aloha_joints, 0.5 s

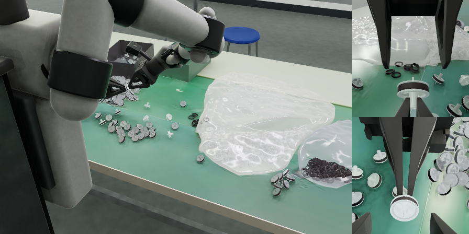R joints -59 23 -76 -69 33 -6 -53, 455 59 135, -17 74 -65, 97 24 2, 42. L joints -17 44 -44 -72 49 -40 -62, 449 97 107, 22 -97 2, -97 -22 -1, 4. Camera -441 -506 692, 76 34 -55, 41 -91 0
[-0.299, 0.764, -0.767, -1.259, 0.861, -0.701, -1.083, 0.05, -1.038, 0.395, -1.329, -1.202, 0.584, -0.101, -0.925, 0.47]

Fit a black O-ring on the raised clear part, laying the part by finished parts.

[-0.416, 0.879, -0.887, -1.354, 0.676, -0.570, -0.906, 0.00, -1.149, 0.544, -1.443, -1.318, 0.541, -0.038, -0.786, 0.12]
